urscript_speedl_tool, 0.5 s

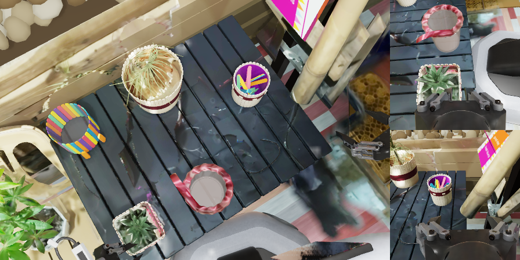R 363 835 259, -47 60 65, 82 3 57, 90. L -130 889 -27, 39 88 28, 50 5 -86, 24. Camera 1036, 0 96 28, 100 0 0

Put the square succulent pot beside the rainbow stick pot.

speedl(in_tool([0.000, 0.000, 0.000, 0.00, 0.00, 0.00]), a=5) # right
rq_move(0) # right
speedl(in_tool([0.001, 0.003, 0.056, 0.00, 0.00, 0.00]), a=5) # left
rq_move(186) # left
